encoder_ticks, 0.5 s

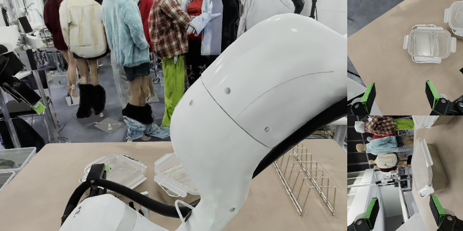R joints 51 22 28 -119 -103 101 -133, 370 151 143, 99 6 -16, -16 -1 -99, 80. L joints -18 -38 12 -138 1 131 27, 472 346 318, 46 -17 -87, -55 -82 -13, 81. Camera -153 -49 560, 91 5 -41, 3 -100 -5
2625,2296,2370,692,876,3202,538,80,1838,1618,2180,473,2062,3538,2360,81

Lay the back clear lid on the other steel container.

2619,2280,2372,687,886,3213,527,81,1838,1618,2180,473,2062,3538,2360,81
